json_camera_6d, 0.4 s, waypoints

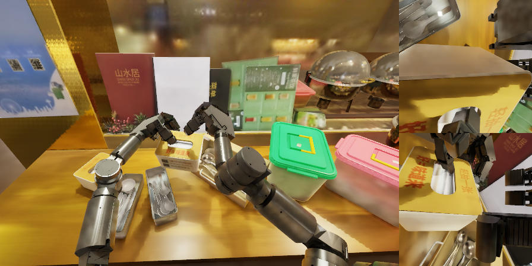R -19 -24 648, -75 31 58, -45 41 -80, 70, tips -60 -53 145, -78 -132 144, -56 -153 142, -6 -90 64. L -105 21 709, 68 64 35, -10 -40 91, 44, tips -56 84 126, -66 138 125, -38 152 127, -11 105 32. Base. Camera 707, 0 -81 -58
{"right": {"position": [-0.019, -0.024, 0.648], "rotation": [0.485, 0.859, 0.166, -0.445, 0.406, -0.798], "gripper": 0.070, "thumb": [-0.060, -0.053, 0.145], "index": [-0.078, -0.132, 0.144], "middle": [-0.056, -0.153, 0.142], "ring": [-0.006, -0.090, 0.064]}, "left": {"position": [-0.105, 0.021, 0.709], "rotation": [-0.722, 0.661, 0.204, -0.104, -0.395, 0.913], "gripper": 0.044, "thumb": [-0.056, 0.084, 0.126], "index": [-0.066, 0.138, 0.125], "middle": [-0.038, 0.152, 0.127], "ring": [-0.011, 0.105, 0.032]}, "base": [0.000, 0.000, 0.000]}

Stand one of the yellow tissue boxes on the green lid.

{"right": {"position": [-0.036, 0.029, 0.700], "rotation": [0.357, 0.916, 0.184, -0.405, 0.329, -0.853], "gripper": 0.072, "thumb": [-0.059, -0.053, 0.145], "index": [-0.078, -0.132, 0.144], "middle": [-0.055, -0.153, 0.142], "ring": [-0.006, -0.090, 0.063]}, "left": {"position": [-0.106, 0.021, 0.709], "rotation": [-0.725, 0.659, 0.202, -0.107, -0.397, 0.912], "gripper": 0.010, "thumb": [-0.056, 0.083, 0.127], "index": [-0.065, 0.137, 0.125], "middle": [-0.038, 0.152, 0.127], "ring": [-0.011, 0.105, 0.032]}, "base": [0.000, 0.000, 0.000]}
